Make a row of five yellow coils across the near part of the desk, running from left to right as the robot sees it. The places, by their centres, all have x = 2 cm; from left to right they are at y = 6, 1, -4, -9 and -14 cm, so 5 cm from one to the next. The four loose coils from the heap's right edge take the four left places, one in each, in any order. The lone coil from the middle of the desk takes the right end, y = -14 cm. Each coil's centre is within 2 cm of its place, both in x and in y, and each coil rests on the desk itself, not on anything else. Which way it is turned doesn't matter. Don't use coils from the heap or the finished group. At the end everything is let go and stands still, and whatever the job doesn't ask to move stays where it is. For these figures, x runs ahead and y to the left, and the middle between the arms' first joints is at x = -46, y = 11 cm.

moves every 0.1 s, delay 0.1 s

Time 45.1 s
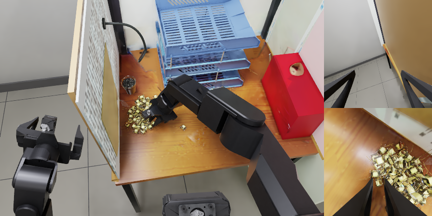C559 R493732369453586482444487582023e559654332 L436654330497537593595529491099e416700243

R505501504
R505502505
R505501506
R505501505
R505501504
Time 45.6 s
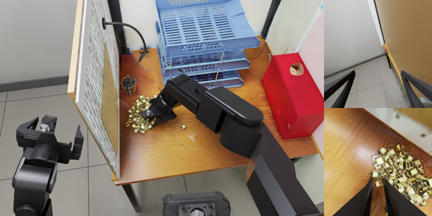C559 R493732369454587481443487581023e558654333 L436654330497537593595529491099e416700243

R504501503
R503500503
R503500502
R501499502
R500498501
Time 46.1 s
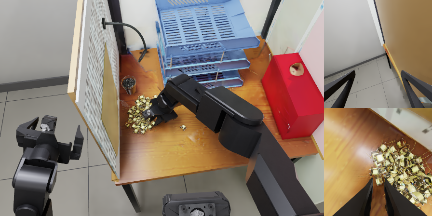C559 R494733369455588482443488581023e558653333 L436654330497537593595529491099e416700243

hold
hold
hold
R499499500500500501483
R499499500500500501483
R499500500500500500492
R500500500500500500492
R500500500500500500492
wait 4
R503493502
R507486505
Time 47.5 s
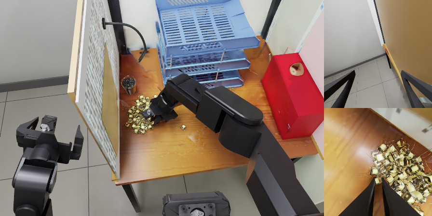C559 R494733370456588482443488581015e559653333 L436654330497537593595529491099e416700243

R516480507500503501490
R523477508500507501490
R526485503499513502490
R522492498498517502490
R516501488495518504490
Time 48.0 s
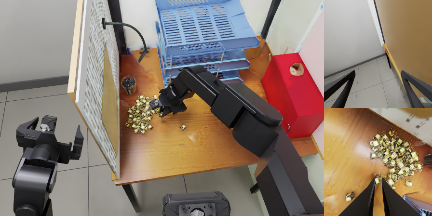C559 R504724374456589490454488588015e572655332 L436654330497537593595529491099e416700243

R515503489496519504490
R515501493498519503490e533530478
R517501494498519502490e532523479
R522504493499516498490
R516504490498517501490
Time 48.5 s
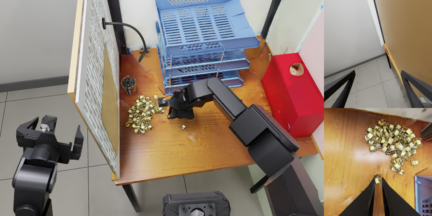C559 R512724372453588502488492599014e587672321 L436654330497537593595529491099e416700243

R514503489498517501490
R514500491498518502490
R516500493498518502490
R516501491498517502490
R516501491498518501490
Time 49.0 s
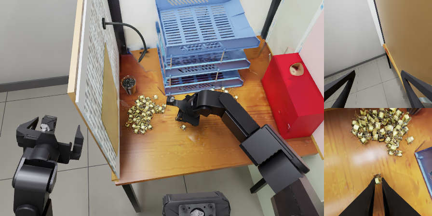C559 R519725370455588515522495597014e596682310 L436654330497537593595529491099e416700243

R516500491498518501490
R517500491498518501490
R520500491499518501490
R523503490499516501490
R523505490499514500490
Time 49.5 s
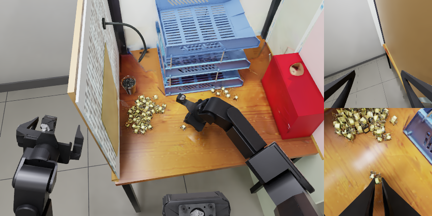C559 R527725367461588525554500584014e600690299 L436654330497537593595529491099e416700243

R519505493499510499490
R513507494500504500490
R510510496e511497495
R512513496e512496496
R511514494
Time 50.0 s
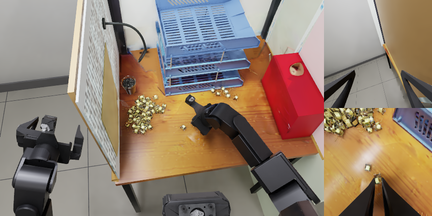C559 R534727366464588530564499577014e603693293 L436654330497537593595529491099e416700243

R505510495
R504513495
R505516495
R505517494497501499490
R505515494497500499490
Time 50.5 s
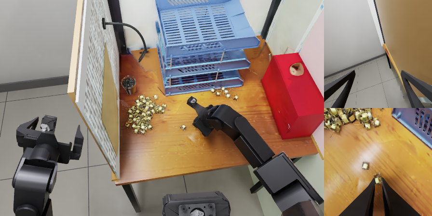C559 R535729366463588531564499577014e605692293 L436654330497537593595529491099e416700243

R504512495
R504509496
R504508496
R504508496
R504508496
R503507496
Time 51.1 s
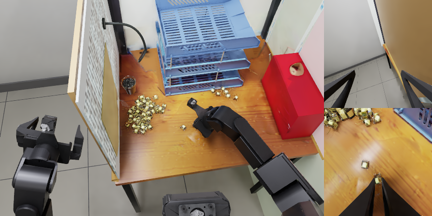C559 R535731366463588530563500577014e605692292 L436654330497537593595529491099e416700243

R503505497
R501502499
hold
hold
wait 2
R500500500500500500514
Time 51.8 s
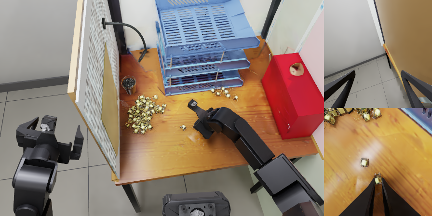C559 R536732365464589529564500577014e605693292 L436654330497537593595529491099e416700243

R500500500500500500511
R500500500500500500509
hold
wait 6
R500493500
R500486499
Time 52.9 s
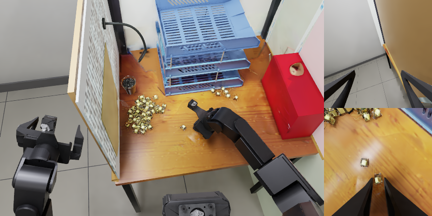C559 R536733365464589529563500577024e605692292 L436654330497537593595529491099e416700243

R497479504502499501500
R491473509503498503500
R482476519504495505500
R474479528506493506500
R471490531504492507500
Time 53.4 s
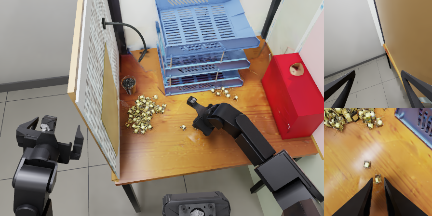C559 R534727368461588529560500580024e605690295 L436654330497537593595529491099e416700243

R466499528503491508500
R472502524502493506500
R475503523502493505500
R475502522503493505500
R477502521502495504500
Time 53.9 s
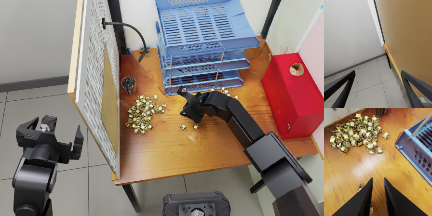C559 R522726379446580528547501588024e597685306 L436654330497537593595529491099e416700243

R483501512501496503500
R486502509501497501500
R486502508501497501500
R482499508501497502500
R483497508501498502500
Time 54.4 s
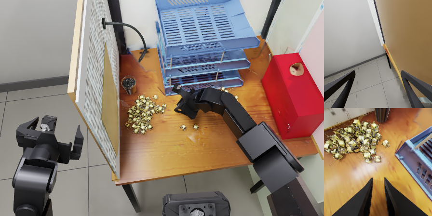C559 R517729384441577526542501591024e592682312 L436654330497537593595529491099e416700243

R486498506
R490498504501499500500
R488496504502498501500
R486496505502498501500
R485496505501498501500
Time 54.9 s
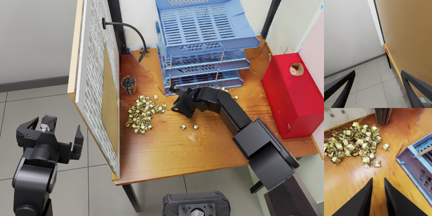C559 R514730386440576525540501591024e589680314 L436654330497537593595529491099e416700243

R486496503
R490495503
R492495502
R492493502
R492493502
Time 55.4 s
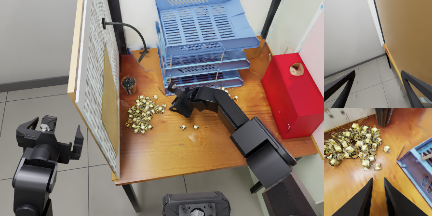C559 R512731387440576525540502592024e587680316 L436654330497537593595529491099e416700243

R491493502
R492494502
R496497501
hold
hold
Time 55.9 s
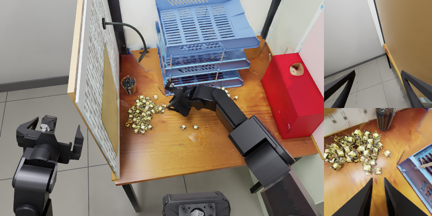C559 R510729387439575525539501592024e586679316 L436654330497537593595529491099e416700243

hold
R499503501
R496506502
R492507502
R490505502
R493503502
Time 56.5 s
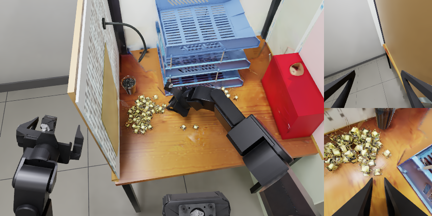C559 R509731388439575525539501592024e584679317 L436654330497537593595529491099e416700243

R495502502
R495503502
R493502501
R492501501
R493501502
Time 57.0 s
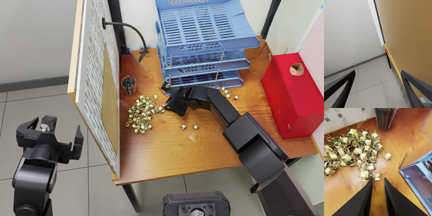C559 R507732389439575525539501592024e581678319 L436654330497537593595529491099e416700243

R495501502
R497500501
hold
hold
hold
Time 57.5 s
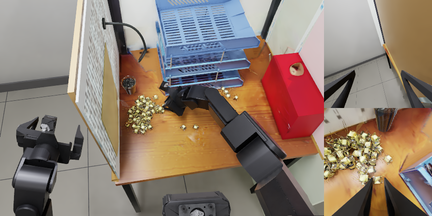C559 R505733390439575525539501592024e580677319 L436654330497537593595529491099e416700243

R499500499500500500482
R499500499500500500482
R499500499500500501491
R498500499500500501492
R499500499500500500492
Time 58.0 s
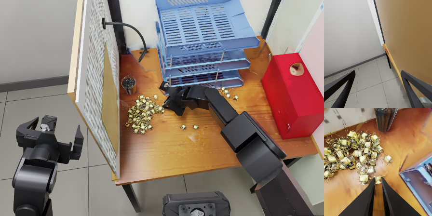C559 R505733390439575525539501592015e580677319 L436654330497537593595529491099e416700243

hold
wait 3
R503494498
R507488497
R518482493
R532479492501503501490
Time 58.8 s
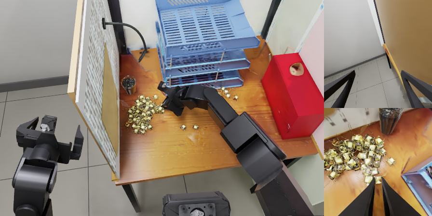C559 R504730388439576524537501593015e581678318 L436654330497537593595529491099e416700243

R542485489501509500490
R539489484501512501490
R526492482502508502490
R526494483502510501490
R532495484501514500490
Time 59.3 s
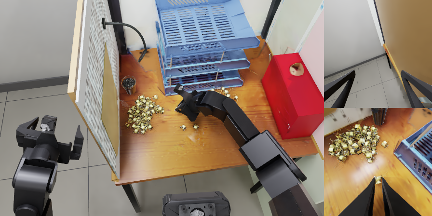C559 R519726381444576533551500586015e595687306 L436654330497537593595529491099e416700243

R527497486501510501490
R528500484501510500490
R532497485501514500490
R527496486502510500490
R529501484501509499490
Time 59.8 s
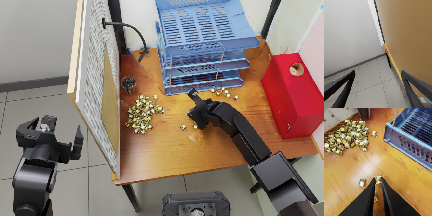C559 R531725374451575544568501573015e603694292 L436654330497537593595529491099e416700243

R531498486501511499490
R530498487501509499490
R527503487500506499490
R523502490501504499490
R523504491501504499490
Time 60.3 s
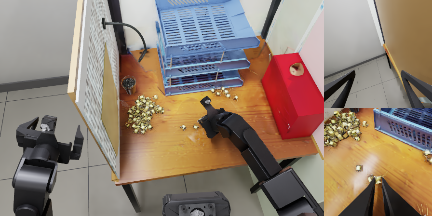C559 R541726368457575550577501563015e608697281 L436654330497537593595529491099e416700243

R518504494500503498490
R512505497
R510506499
R512510498
R514512497
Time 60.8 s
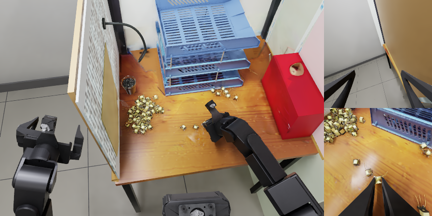C559 R544727365458574552579501562015e610697277 L436654330497537593595529491099e416700243

R513511498
R513512499
R512513500
R511514500
R511512499
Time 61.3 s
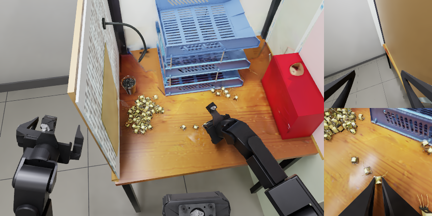C559 R545730365458574553579501561015e611697276 L436654330497537593595529491099e416700243

R510509499
R509507499
R509507499
R509506499
R509506499
R508505499
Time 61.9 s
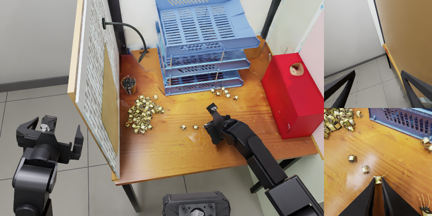C559 R546731365459575553579501561015e611697276 L436654330497537593595529491099e416700243

R505503500
R502501500
hold
hold
R500500500500499500514
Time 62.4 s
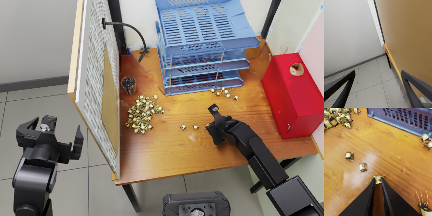C559 R547732365460575552580500561015e612697276 L436654330497537593595529491099e416700243

R500500500500500500510
R500500501500500500508
hold
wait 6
R500492499
R500484499
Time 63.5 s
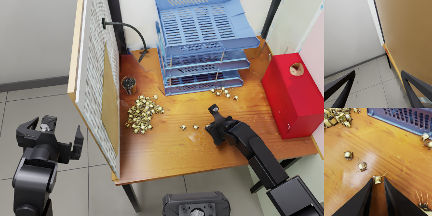C559 R548733365460576552579500561025e612697276 L436654330497537593595529491099e416700243

R494476502
R485470505502501502500
R472473511502502502500
R459478512501503502500
R459484510
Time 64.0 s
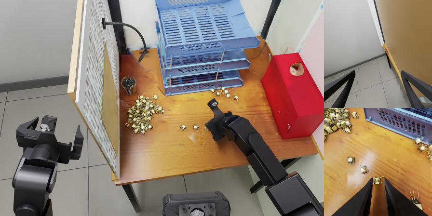C559 R546726367465578552582499557025e609697279 L436654330497537593595529491099e416700243

R458490508499502501500
R463495510498505499500
R454493512498505501500
R466495506
R469497507497503500500
